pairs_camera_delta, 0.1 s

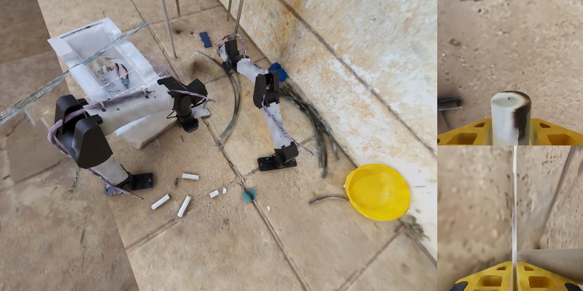R 70 -543 904, -4 -55 84, 72 -60 -36, 1. L -128 -90 645, 0 29 96, 49 83 -25, 22. Camera 702, 9 -30 -95

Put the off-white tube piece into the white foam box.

R: position x=+0 y=+2 z=-6 rotation rx=-0.7 ry=-1.7 rz=-8.8 grip=-1 | L: position x=+11 y=-23 z=-50 rotation rx=+5.0 ry=+1.1 rz=-9.9 grip=-22
